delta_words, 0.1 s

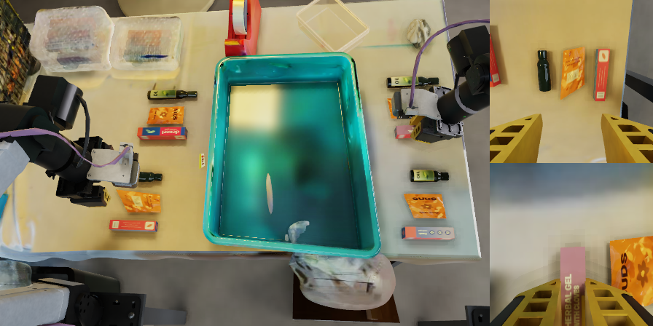R 250 822 365, -45 89 -1, 4 3 100, 14. L -335 711 240, 16 99 -2, -5 -1 -100, 48. Camera 846, -11 93 35, 99 12 0

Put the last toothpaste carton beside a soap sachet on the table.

R left 5 away 4 tipaway 1 tipleft 3 close 2 L open 2
